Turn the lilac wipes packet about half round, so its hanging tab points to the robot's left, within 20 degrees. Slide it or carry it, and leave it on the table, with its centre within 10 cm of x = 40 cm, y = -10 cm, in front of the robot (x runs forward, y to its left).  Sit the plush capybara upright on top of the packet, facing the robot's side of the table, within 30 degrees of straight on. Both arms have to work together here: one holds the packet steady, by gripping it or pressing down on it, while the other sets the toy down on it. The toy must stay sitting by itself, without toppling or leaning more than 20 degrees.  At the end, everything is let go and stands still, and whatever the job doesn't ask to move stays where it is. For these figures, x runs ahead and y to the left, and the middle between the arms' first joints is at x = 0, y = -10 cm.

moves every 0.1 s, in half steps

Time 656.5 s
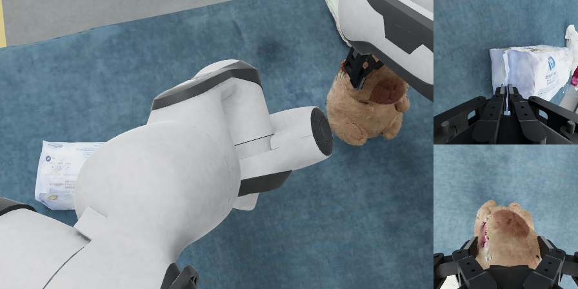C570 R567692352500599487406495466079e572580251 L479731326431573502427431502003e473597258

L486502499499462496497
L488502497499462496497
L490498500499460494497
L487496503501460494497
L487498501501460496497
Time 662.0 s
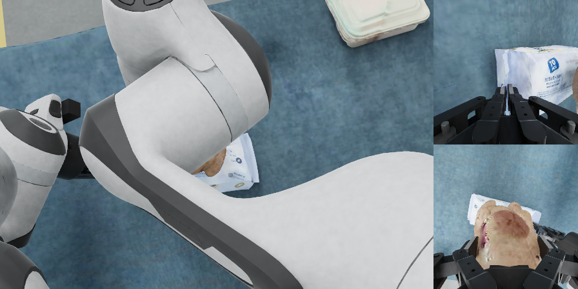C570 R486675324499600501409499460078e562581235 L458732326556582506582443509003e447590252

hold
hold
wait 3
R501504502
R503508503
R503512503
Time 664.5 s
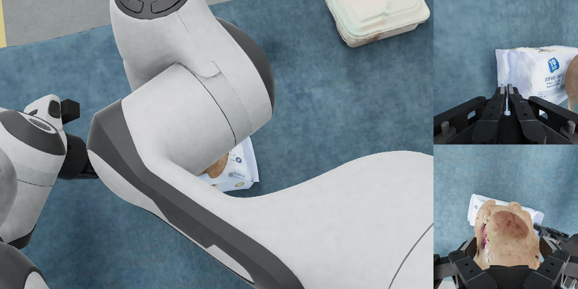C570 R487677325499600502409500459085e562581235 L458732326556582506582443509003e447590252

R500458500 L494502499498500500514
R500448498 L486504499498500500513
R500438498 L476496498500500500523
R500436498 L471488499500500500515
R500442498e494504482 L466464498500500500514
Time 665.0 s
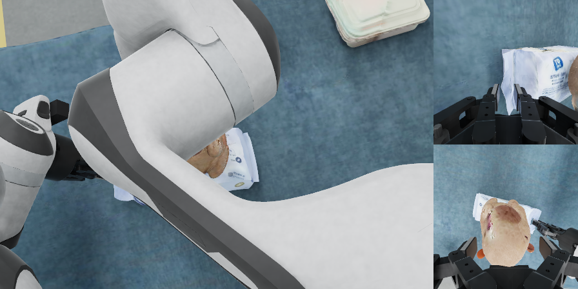C570 R487662325499600502409500459085e563581231 L453731326556583507582444509025e446590250

R500450500e491504485 L462444497498500500508
R500470500 L472446497
R498486500 L484468496
R498498500 L497486497
R500498500 L496488499
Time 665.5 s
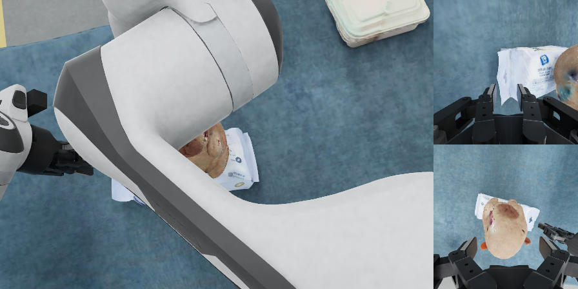C570 R487656325499600502409500459085e562581229 L448721325556582506582443509030e445586244

R500496500 L494482499
R500494500 L492484498
R500494500 L492488498
R500496500 L494488499
R500498500 L496490499
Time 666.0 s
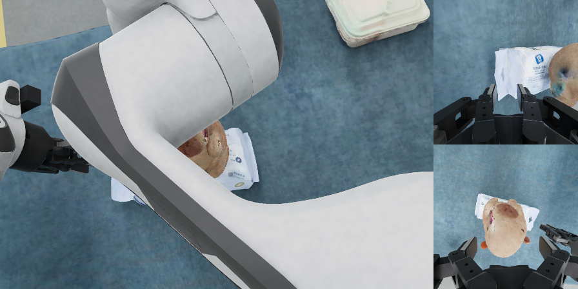C570 R487655325499600501409500459085e562581229 L447717325556582506582443509030e445585241

L496494499
hold
hold
hold
hold
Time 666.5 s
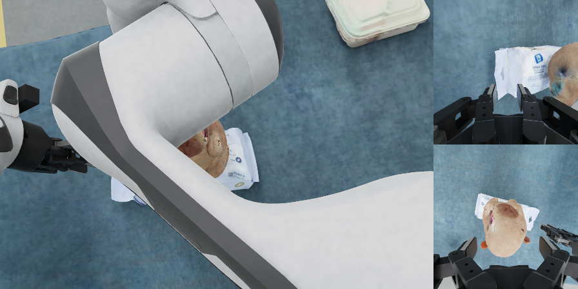C570 R487655325499600501409500459085e562581229 L446717325556582506582443510030e445585240

hold
hold
hold
hold
hold
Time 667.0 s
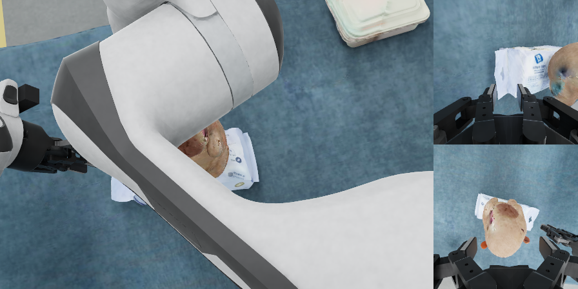C570 R487655325499600501409499459085e562581229 L446717325556582506582443510030e445585240

hold
hold
hold
hold
hold
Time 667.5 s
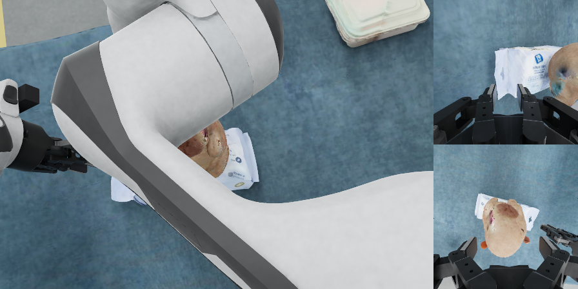C570 R487655325499600501409499459085e562581229 L446717325556582506582443510030e445585241

done
